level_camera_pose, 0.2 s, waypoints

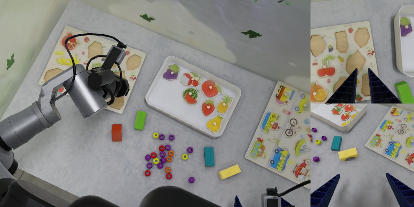R 282 1037 16, -8 71 70, 99 0 11, 103. L -114 1055 370, 23 87 44, 89 0 -46, 24. Camera 1119, 0 96 27, 100 0 0
R571759254492571570599500511103 L471764342523587544589500454024

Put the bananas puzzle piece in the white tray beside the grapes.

L456764349517587547594500465025
